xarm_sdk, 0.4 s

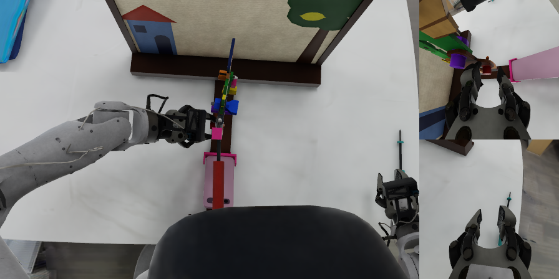R 276 -430 76, 88 9 -46, 21 -95 21, 36. L 381 33 145, 10 -87 -49, -96 4 -28, 32. Camera 193 31 1072, 17 0 -99, 1 -100 0
right.set_servo_cartesian([276.1, -430.5, 76.4, 155.2, -59.8, 34.1])
right.set_gripper_position(254)
left.set_servo_cartesian([380.8, 32.6, 145.4, -150.4, -55.9, -117.6])
left.set_gripper_position(223)

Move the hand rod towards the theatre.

right.set_servo_cartesian([268.1, -463.3, 66.3, 170.0, -54.5, 13.9])
right.set_gripper_position(261)
left.set_servo_cartesian([380.8, 32.5, 145.5, -150.3, -56.0, -117.7])
left.set_gripper_position(227)
